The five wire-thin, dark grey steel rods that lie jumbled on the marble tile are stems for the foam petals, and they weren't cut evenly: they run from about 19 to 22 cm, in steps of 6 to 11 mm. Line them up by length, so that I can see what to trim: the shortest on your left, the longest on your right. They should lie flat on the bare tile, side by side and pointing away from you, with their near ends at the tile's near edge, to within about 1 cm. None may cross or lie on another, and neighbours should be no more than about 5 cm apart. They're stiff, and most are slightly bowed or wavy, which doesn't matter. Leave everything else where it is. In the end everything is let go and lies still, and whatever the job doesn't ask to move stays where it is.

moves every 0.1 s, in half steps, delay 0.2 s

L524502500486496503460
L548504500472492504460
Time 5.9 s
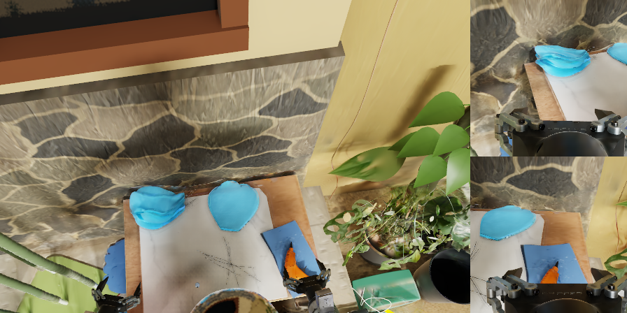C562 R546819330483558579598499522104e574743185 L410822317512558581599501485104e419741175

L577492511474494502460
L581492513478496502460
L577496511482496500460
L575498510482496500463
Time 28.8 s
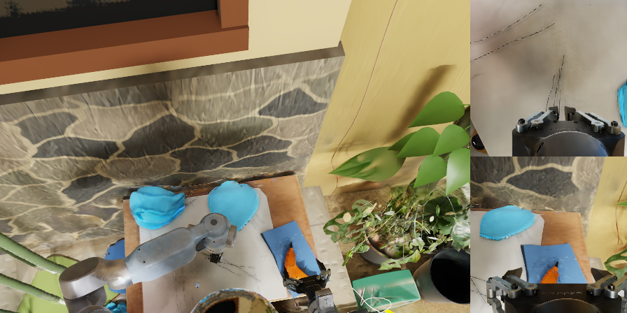C562 R546819330483558579598499522104e574743185 L483841336500600500528500596012e404751293

L502514500
L502518500
L502516500
L502516500
L500516500
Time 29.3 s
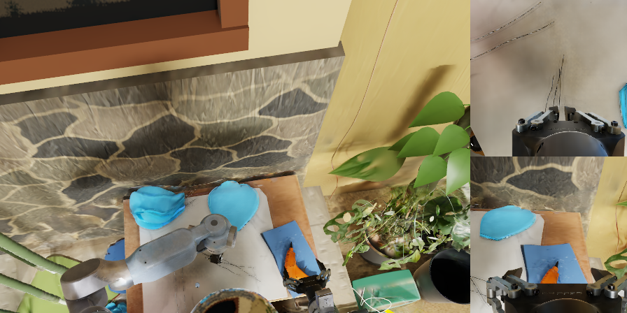C562 R546819330483558579598499522104e574743185 L483844336500600500527500596012e405752293

L500514498
L500508498
hold
hold
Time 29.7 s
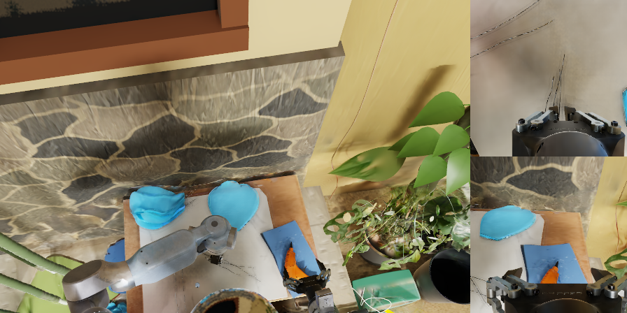C562 R546819330483558579598499522104e574743185 L483847336500600500527500596012e405753292

hold
L502504500500502500489
L500506500500502500489
L500504498498500502494
hold
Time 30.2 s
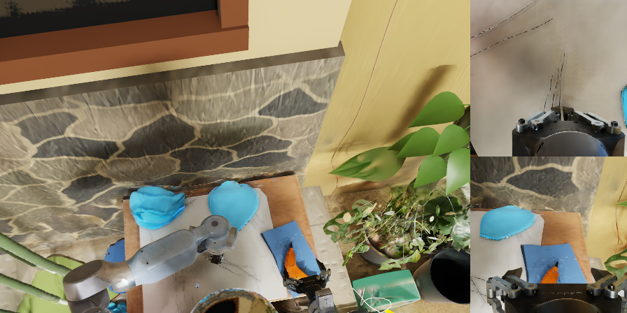C562 R546819330483558579598499522104e574743185 L483847336500600500528500596001e406753292

L500504498
L498504498
L496470498
L496438498
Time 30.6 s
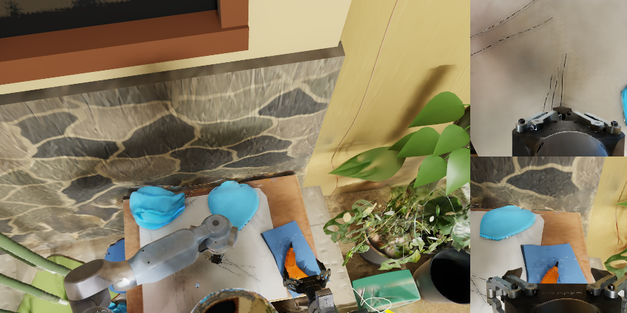C562 R546819330483558579598499522104e574743185 L484847336500600500528500596001e406752293

L499448506
L501480506
Le499506494
hold
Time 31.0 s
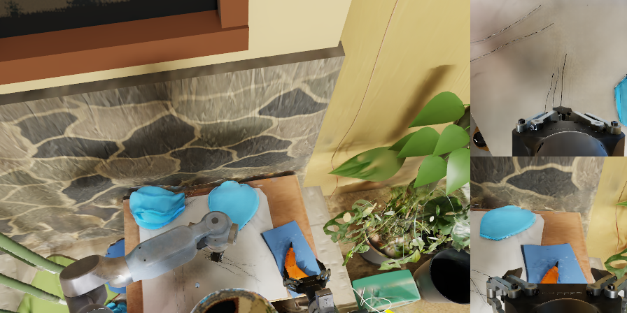C562 R546819330483558579598499522104e574743185 L484839336500600499528501596001e404750294

hold
L500496502
hold
hold
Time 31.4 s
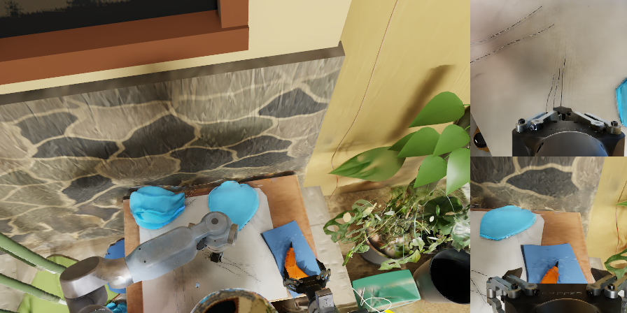C562 R546819330483558579598499522104e574743185 L483840336499600499528501596001e404751294

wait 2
L492498497500516500500
L485494493500532500500
L475494488500536500500
L471494486500536500500
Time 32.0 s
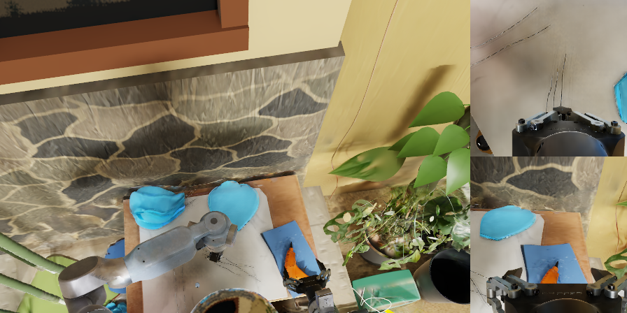C562 R546819330483558579598499522104e574743185 L482839335500600499539501592001e402749294

L469496483500536500500
L471498484500538500500
L471500484500538500500e467462505
L471502484500536500500e469460507
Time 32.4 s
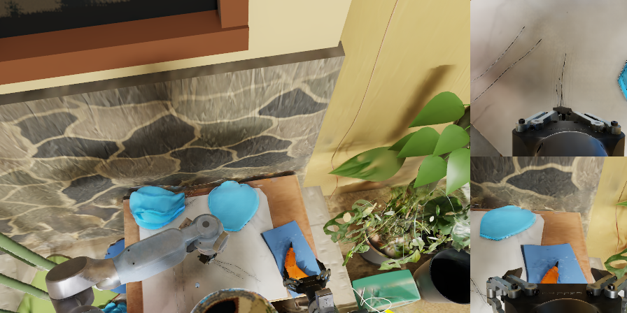C562 R546819330483558579598499522104e574743185 L476838332500600500562500578001e396744293

L467502485502536502500
L467504483500538502500
L469506483500538500500
L469506485500536500500
